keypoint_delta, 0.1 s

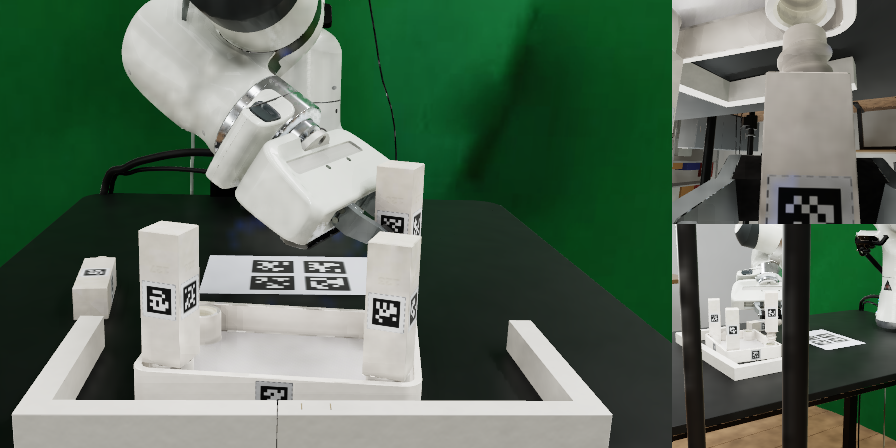R 51 166 645, 78 54 -32, 38 0 93, 31. Camera 276, 1 24 97, 100 -3 0

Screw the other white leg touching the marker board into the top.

R496507497503501510495501491
